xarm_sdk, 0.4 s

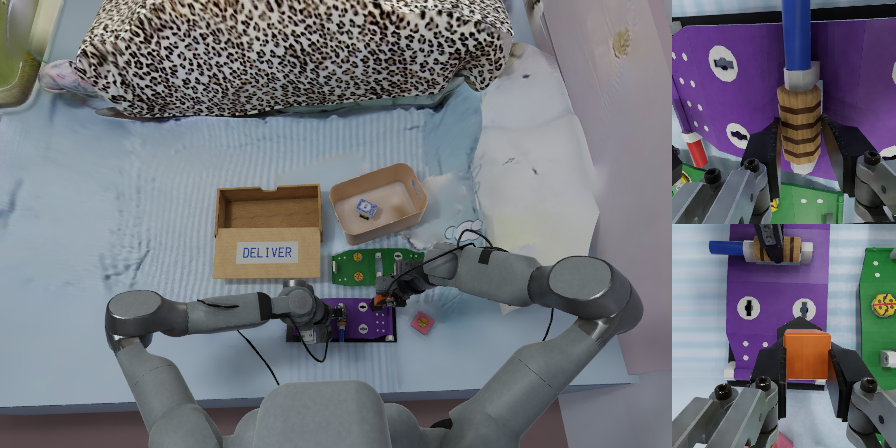R 379 -144 156, 0 40 -92, 100 -1 -1, 24. L 357 -34 64, 13 -38 -92, 3 93 -38, 26. Camera 55 -22 1418, 40 -1 -91, -3 -100 -1
right.set_servo_cartesian([378.6, -143.5, 155.9, -179.5, -23.7, 89.3])
right.set_gripper_position(202)
left.set_servo_cartesian([356.5, -33.7, 63.9, -157.7, 7.7, -178.9])
left.set_gripper_position(218)

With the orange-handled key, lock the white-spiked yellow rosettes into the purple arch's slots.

right.set_servo_cartesian([335.2, -120.4, 156.5, -179.0, -23.4, 87.8])
right.set_gripper_position(0)
left.set_servo_cartesian([356.5, -33.7, 63.8, -157.7, 7.7, -178.9])
left.set_gripper_position(0)
